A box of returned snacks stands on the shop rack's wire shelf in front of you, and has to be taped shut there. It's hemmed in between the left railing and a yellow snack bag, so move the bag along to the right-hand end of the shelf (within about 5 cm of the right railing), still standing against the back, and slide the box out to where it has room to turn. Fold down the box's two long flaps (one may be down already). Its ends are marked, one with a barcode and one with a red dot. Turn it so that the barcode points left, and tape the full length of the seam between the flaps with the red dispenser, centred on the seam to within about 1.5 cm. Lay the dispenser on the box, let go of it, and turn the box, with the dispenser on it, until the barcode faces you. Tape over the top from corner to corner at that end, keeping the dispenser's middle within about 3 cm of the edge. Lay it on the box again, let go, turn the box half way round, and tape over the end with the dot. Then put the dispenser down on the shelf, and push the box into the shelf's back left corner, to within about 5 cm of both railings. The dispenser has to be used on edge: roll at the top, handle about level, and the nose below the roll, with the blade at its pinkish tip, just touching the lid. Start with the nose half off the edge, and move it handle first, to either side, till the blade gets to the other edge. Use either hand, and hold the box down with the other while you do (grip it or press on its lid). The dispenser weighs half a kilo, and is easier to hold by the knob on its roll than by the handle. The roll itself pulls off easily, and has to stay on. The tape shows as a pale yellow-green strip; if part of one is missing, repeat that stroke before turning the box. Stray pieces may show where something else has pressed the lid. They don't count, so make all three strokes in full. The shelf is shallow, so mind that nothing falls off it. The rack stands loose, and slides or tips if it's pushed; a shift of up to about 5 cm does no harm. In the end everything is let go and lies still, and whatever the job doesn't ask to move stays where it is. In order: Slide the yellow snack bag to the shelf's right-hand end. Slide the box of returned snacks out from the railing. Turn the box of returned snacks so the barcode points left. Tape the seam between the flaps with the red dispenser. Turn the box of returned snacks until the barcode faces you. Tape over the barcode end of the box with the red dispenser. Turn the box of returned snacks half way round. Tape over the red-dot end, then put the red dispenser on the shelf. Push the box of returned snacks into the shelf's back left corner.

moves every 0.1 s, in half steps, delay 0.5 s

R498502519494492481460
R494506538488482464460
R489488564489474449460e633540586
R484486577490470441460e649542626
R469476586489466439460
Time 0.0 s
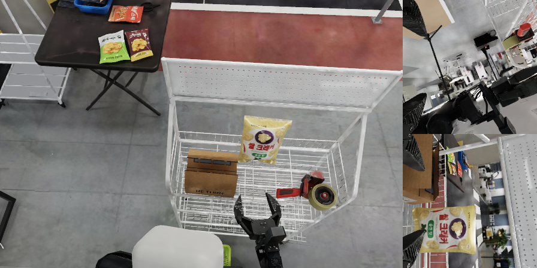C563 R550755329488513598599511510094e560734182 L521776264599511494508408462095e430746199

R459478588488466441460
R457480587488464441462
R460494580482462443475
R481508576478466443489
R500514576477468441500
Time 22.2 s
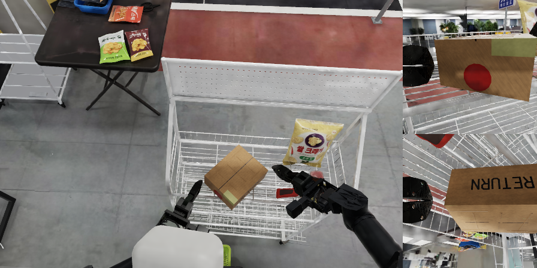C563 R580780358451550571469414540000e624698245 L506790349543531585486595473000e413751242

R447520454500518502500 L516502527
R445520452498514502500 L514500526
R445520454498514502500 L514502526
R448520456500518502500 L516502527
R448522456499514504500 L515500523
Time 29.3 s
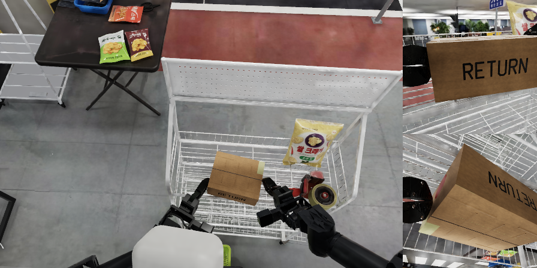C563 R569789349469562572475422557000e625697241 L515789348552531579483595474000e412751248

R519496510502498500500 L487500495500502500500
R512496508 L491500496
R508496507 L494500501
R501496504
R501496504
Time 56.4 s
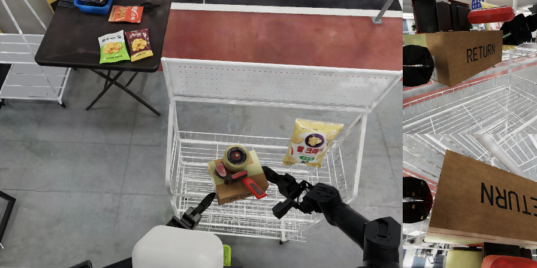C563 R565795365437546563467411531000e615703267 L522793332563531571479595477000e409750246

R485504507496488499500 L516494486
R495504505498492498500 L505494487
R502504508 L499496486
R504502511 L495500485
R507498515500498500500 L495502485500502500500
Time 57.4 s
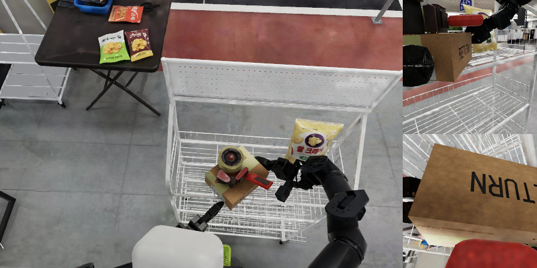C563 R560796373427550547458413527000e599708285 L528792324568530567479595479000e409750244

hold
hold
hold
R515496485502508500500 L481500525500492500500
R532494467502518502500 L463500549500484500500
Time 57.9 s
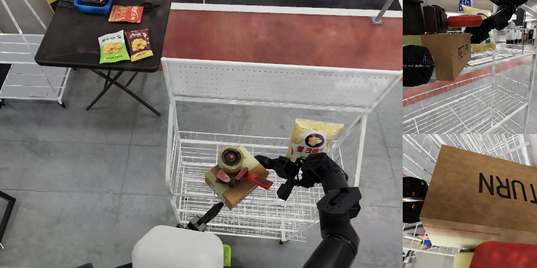C563 R561796374427550547458413527000e598709286 L528792324569530566479595479000e408750244

R533490452503520505500 L452500563500478502500
R516494452504518507500 L454498561500478500500
R521492455503520505500 L455500559500480500500
R529494453503522505500 L454500561500480500500
R527494453503520505500 L454498561500480500500
R527496453503520505500 L454498561500478500500
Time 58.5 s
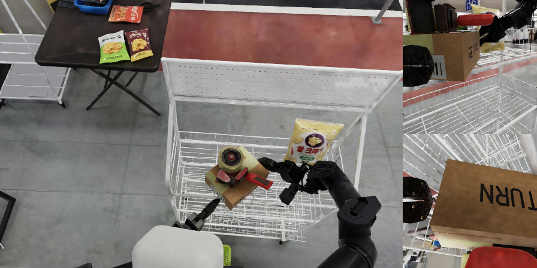C563 R568795369433549556460413530000e609705276 L522792331562530572480595477000e409750244

R529494455503522505500 L454498561500478500500
R502498442503526505500 L470498562500484500500
R474498434505528505500 L484498567500486500500
R463500449501514506500 L493496544500492500500
R456500458501512506500 L504496530
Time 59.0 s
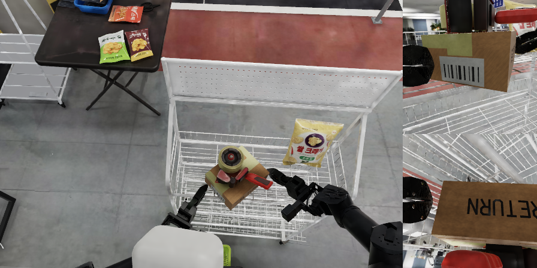C563 R577794359444544570470410533000e620700259 L510792346548531582485595473000e412751245

R456496464505520503500 L512502528
R445504452501514506500 L514498528
R443502455501514506500 L514498528
R446500456503518503500 L517498531
R441502455501514506500 L514496528
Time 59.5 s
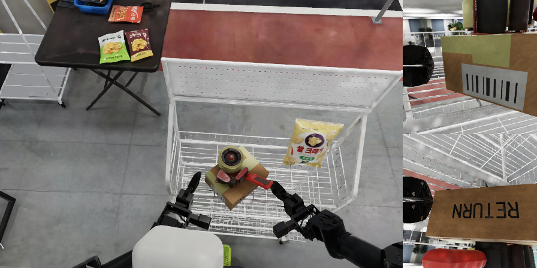C563 R576793348458539582479408533000e624697248 L506792357540531586487595472000e417752249

R442502459501514506500 L517496523
R441502463503518503500e479556507 L525500519
R451502473499510504500e485540499 L519498512
R480500500 L517500484
R501498524 L516502462
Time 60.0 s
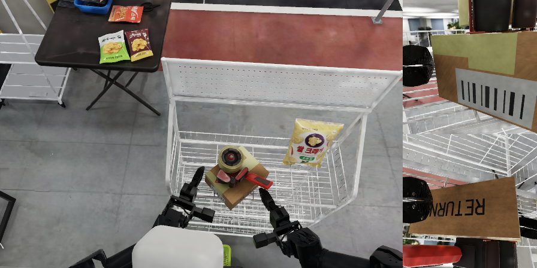C563 R563793337470535588487406533000e623702248 L510792364540531586487595472000e421752253

R512498528502498500500 L520500441
R522496528502494500500 L518500429498504498500e482502475
R527494533502490500500 L530502418498512498500e471498480
R524492536502486500500 L532504420498518500500
R519494541502484500500 L533502425500522500500
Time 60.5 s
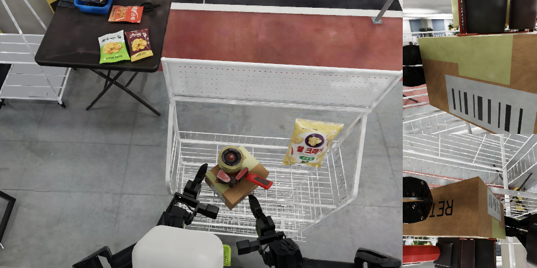C563 R555794334476535591491406534000e621708249 L513792364539531587487595472000e423753254

R517496539500484500500 L531502434500522498500
R513496532500490500500 L524502450498518498500
R513494530500488500500 L521500457498514498500
R508496527500484498500 L518500461498514500500
R510494529500486498500 L520500461498514498500
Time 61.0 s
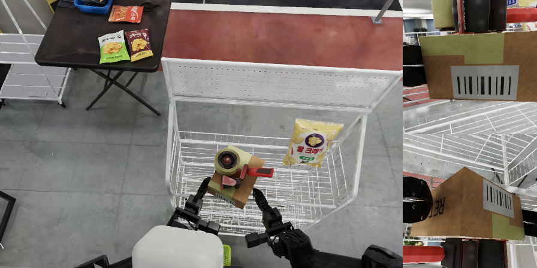C563 R560794342467535588487406532000e622704249 L516792348546531584484595474000e418752249

R506494517500492500500 L515500474500508498500
R507494505502500500500 L504500489
R507496496502504502500 L496500499
R509498492500506502500 L491500504498500500500
R512502491500506500500 L488496509
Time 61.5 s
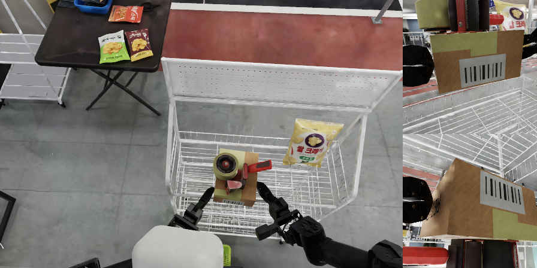C563 R563794348457537582483407532000e622702250 L519792339555531577481595475000e412751248

R510500492502506500500 L486496509500496500500
R510500492500506502500 L484498510
R505502493 L491498506
R503502497 L497498503
hold
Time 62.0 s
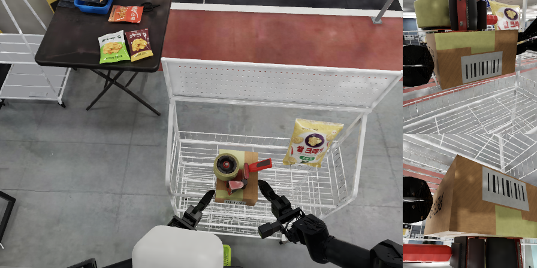C563 R565793348458535584484406531000e623701250 L519792337556531576481595475000e410750247

hold
hold
hold
hold
hold
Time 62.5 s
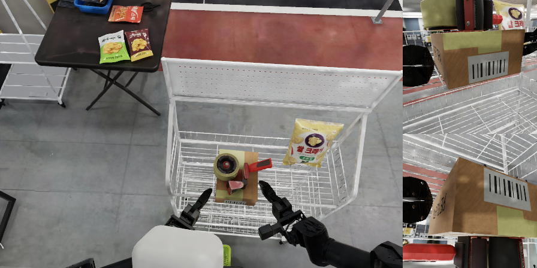C563 R566793347460534585486406531000e623698248 L517792339555531577482595475000e409750246

hold
R511488496483496497540 L491490506488492484500
R521478493466494495540 L484480510479486470500
R518436496454494497540 L476474513474482463500
R499412488443490500525 L474474512469480460500
R483386489441486500514 L476472511469480458500
R470378492441484502507 L478472511469480458500
R464392512440484498500 L478470511470480455500
R468412533441486492500 L478468511470480455500
R463440559444494487500 L473472510470480457500
R465462575447500483500 L476472511470480455500
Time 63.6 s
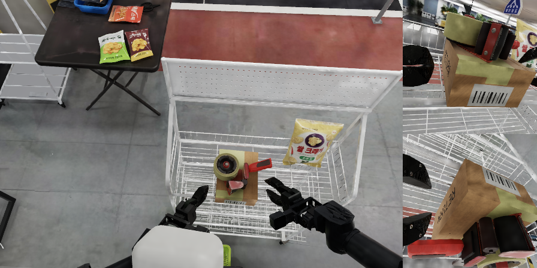C563 R570782341457572554479434572047e626688245 L512786341554532578518586452000e409750240

R462480569459504482500e424534641 L474474512470480455500
R467488564470508482500e421526611 L474472512470480455500
R481498535484506491500 L473472510472480455500
R495498515 L471474508472482455500
R509498504 L475480507475484460500
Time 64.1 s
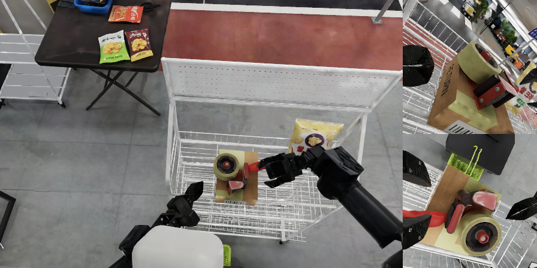C563 R560765346461592501468485594050e620689263 L506779343554533578557554438000e412751231

L475482507478486466500
L488490502488492480500e503498493
L493496504497496495500e487498505
hold
L504500499
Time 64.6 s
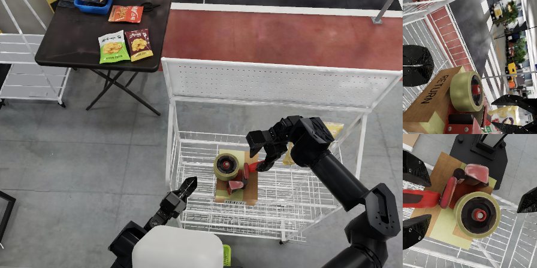C563 R556763354467594490471500596050e609693281 L500772345554531578580510441000e419752221

hold
hold
hold
hold
R491522496
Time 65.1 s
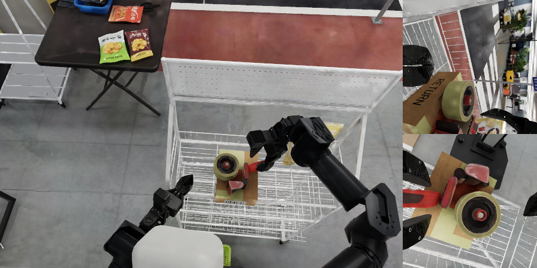C563 R556763354468594490471500596050e609693281 L498771346553531579583500444000e421752220

R482542492500502500500
R485536487
R487532488
R489532494
R488536490
R494522493
R495518495
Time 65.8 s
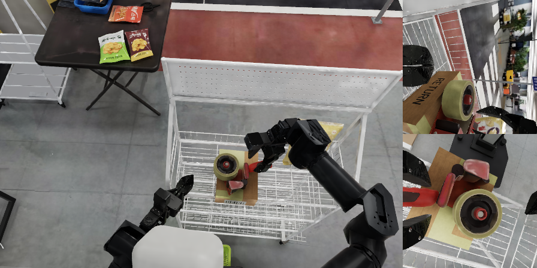C563 R554768354468594490472500596050e608695282 L499771346554531579583500444000e421752220

R495520497
R495522495
R495520495
R495518495
R495520495
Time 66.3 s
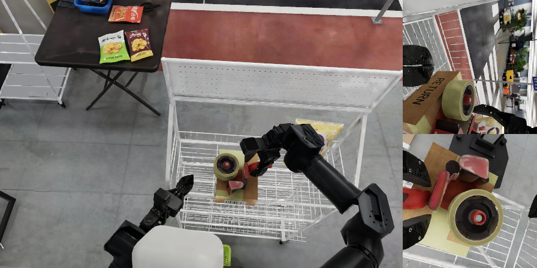C563 R551773353467594491471499596050e608697282 L499771346554531579583500444000e421752220

R497518497
R499512496
R499506496
R499504496
R499504496
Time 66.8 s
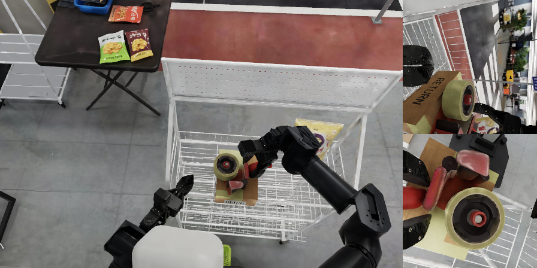C563 R550777353467594491471500596050e607698282 L499771346554531579583500444000e421752220

R499504496
hold
hold
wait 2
R500500500500500502460
R500500500500500502460
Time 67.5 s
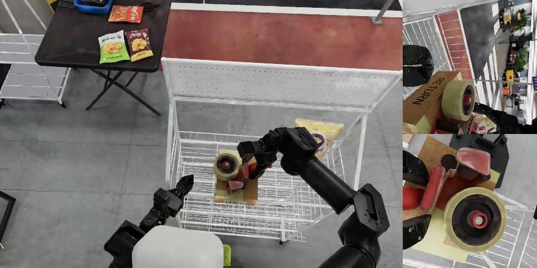C563 R550778352468594490472500596050e607699282 L499771346554531579583500444000e421752220

R498498502500500500460
R498500502500500500472
R498500502500500500472
R498500502502500500472
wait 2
R498478502
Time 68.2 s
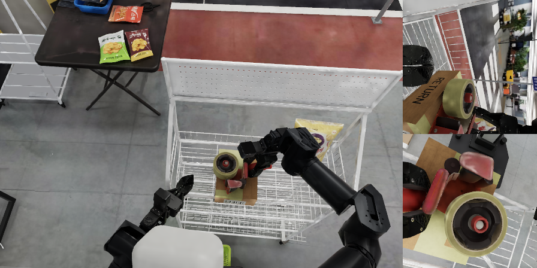C563 R550778352467594490472500596029e607699282 L499771346554531579583500444000e421752220

R498454502
R498436502
R498430509
R498452509
R497476507
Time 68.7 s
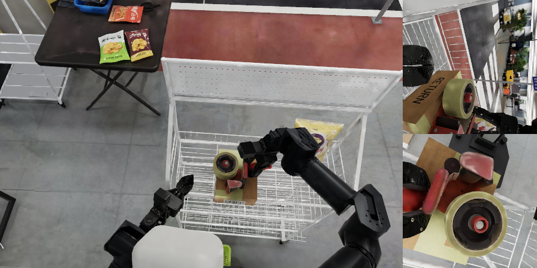C563 R550778352468594490472500596029e607698282 L499771346554531579583500444000e421752220

R499490504
R499490504
R499490504
R499490504
R499490504
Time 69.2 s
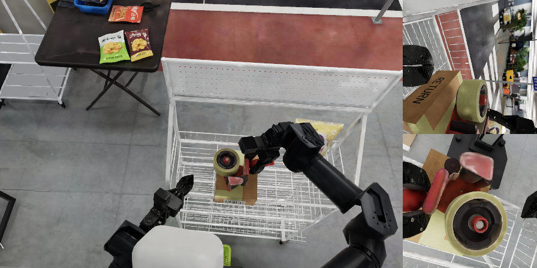C563 R550768352468594490472500596029e609695281 L499771346554531579583500444000e421752220

R499494504
hold
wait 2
R489492496513498514490 L501476522500504508500
R478486490528496525490 L499454543497508517500
R486492483542498526490 L510426567497516523500
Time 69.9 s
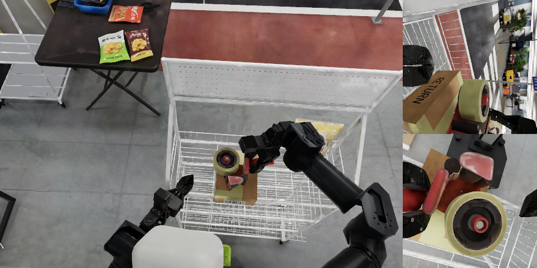C563 R550767352468594491472500596029e611694278 L499771346554531579583500444000e421752225

R485500479552500526490 L522430573492522530500
R485500466556502523490 L546440574487530527500e506468713
R479500457555502519490 L569458567485534524500e511440708
R464494446555504519490 L577486553480536523500
R456492436554506521490 L586498539479536519500
R450484437552508522490 L587516523477536519500
R449480441552512522490 L586528510477536519500
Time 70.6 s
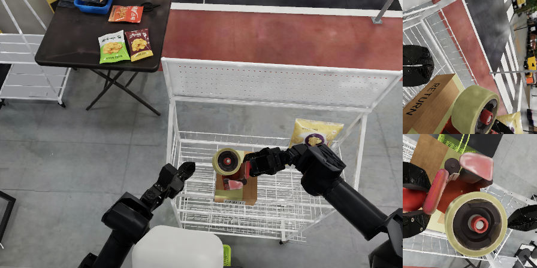C563 R547764352448580529478454586029e621692260 L504762359557551565571510430000e423750254

R454478455553516519490 L575542498482532520500
R458482464550520516490 L563552491486528521500
R467490480549528510490 L539556490491518516500e530452535
R471494488546534505490 L517550494496510509500e512476516
R481504490536536498490 L502538498
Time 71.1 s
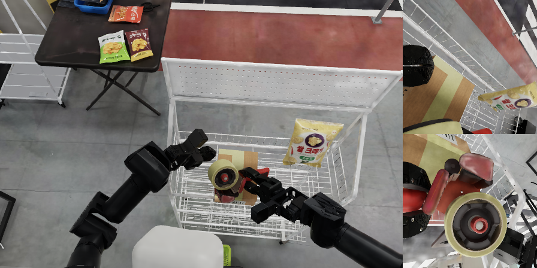C563 R539758342442542570496413550029e626689243 L525764367563571532542503410000e430733290

R485508489530538496490e436636516 L500526498
R490522490518524496490e448600495 L503518497
R496538493506512501490 L503520495
R506520499504504499490 L503514495
L501514494
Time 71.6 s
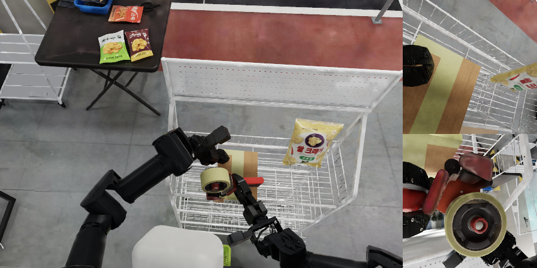C563 R534755340464503593508401507030e621706247 L533776365558580517529500404000e437721301

R498490498 L498514492e496498501
R498490498 L498514492e494498501
R498490498 L496514493
R498492498 L496514493
R498496498 L496514493
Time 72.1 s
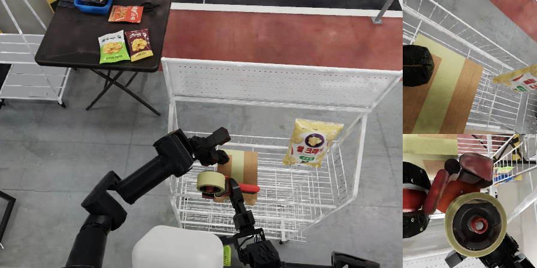C563 R533761339476498597507400500030e613722248 L534778366559579518528501404000e437722300

L496514493
L496514493
L496514491
R498504500 L496514491
R500510500 L496514493
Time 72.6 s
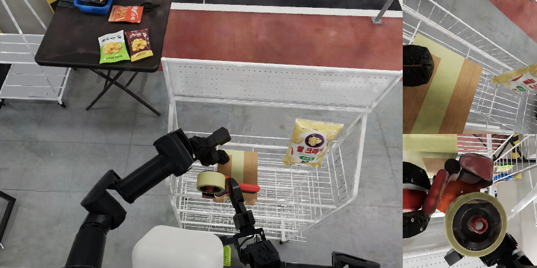C563 R533760339475497597507400498030e613722248 L535778366559579518528501404000e437721301

R500514500 L496514493
R502516500 L496514491
R500516502 L496514491
R502516502 L496514493
R502516502 L496514493
R502516502 L496514491
R500500500500500500490 L494514491
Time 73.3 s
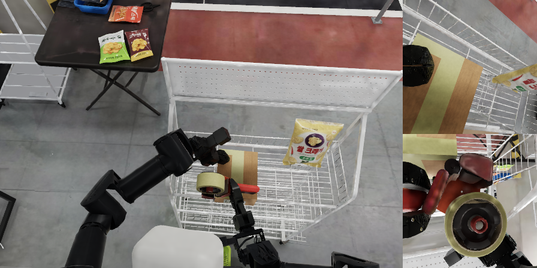C563 R532762338475496597507400498030e612723248 L535778366559579518528501404000e437721301

L494514493
L496514493
L496514493
L494514491
L494514491
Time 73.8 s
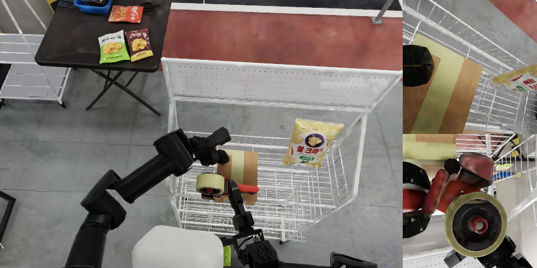C563 R532763339475495597508400497030e612724248 L535778366559579518528501404000e437721301

L496514491
R510500500 L496514493
R520502500 L494514493
R538502498 L494514491
R550502495 L496514491
R558502496 L496514491
R556504494 L494514491
R556504496 L494514491
